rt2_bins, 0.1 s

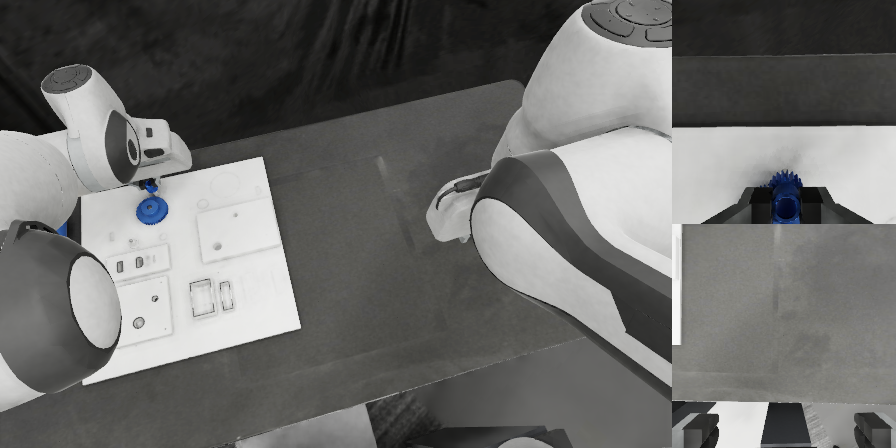R 325 -249 316, -4 -1 -100, -1 -100 1, 77. L 703 238 52, -1 0 -100, -5 -100 1, 14. Camera 167 8 790, 41 -12 -90, -30 -95 -1

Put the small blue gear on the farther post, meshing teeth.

0 128 128 128 128 128 128 1 127 128 128 128 128 136 224
